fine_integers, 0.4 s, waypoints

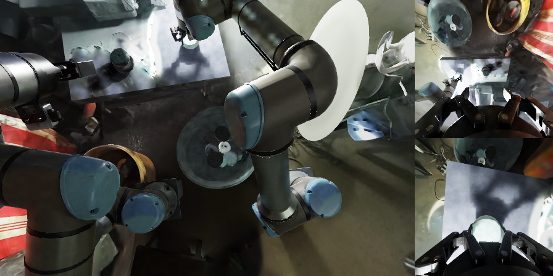R 656 97 511, 0 0 -100, -24 97 0, 66. L 368 360 902, 49 3 -87, -5 100 0, 87. Camera 132 69 1369, 12 -1 -99, -8 -100 0
65628,9700,51076,-3861,31156,43,6650,36813,35961,90156,-700,26287,237,8748

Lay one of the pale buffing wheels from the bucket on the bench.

65626,9699,50471,-3879,31161,66,2599,36813,35961,90157,-700,26287,236,8751
